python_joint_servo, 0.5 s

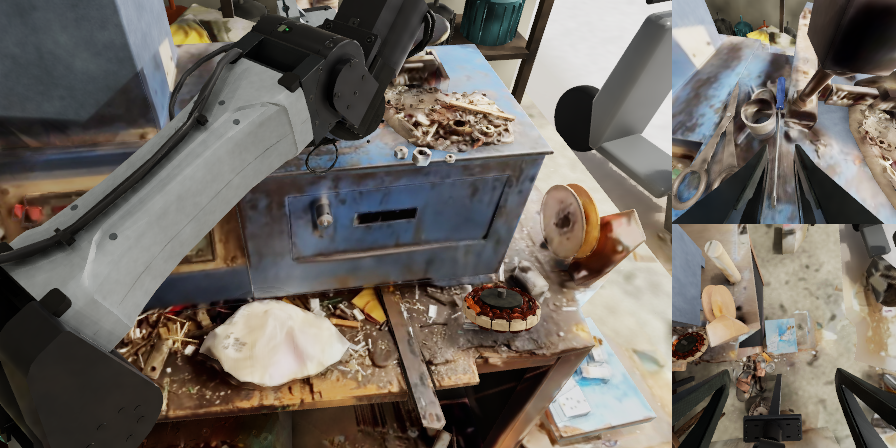R joints -13 76 98 -84 -6 -11, 270 -444 306, 48 -1 -88, -2 -100 0, 98. L joints -45 113 125 -60 -41 -39, 421 137 323, 83 11 -55, 16 -99 5, 26. Camera -61 175 634, 69 -10 -72, -14 -99 1
right.servo_j([-0.228, 1.319, 1.710, -1.467, -0.101, -0.188])
right.gripper.move(0.098)
left.servo_j([-0.783, 1.968, 2.184, -1.045, -0.720, -0.677])
left.gripper.move(0.026)

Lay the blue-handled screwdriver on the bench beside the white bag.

left.servo_j([-0.775, 1.965, 2.136, -1.018, -0.718, -0.659])
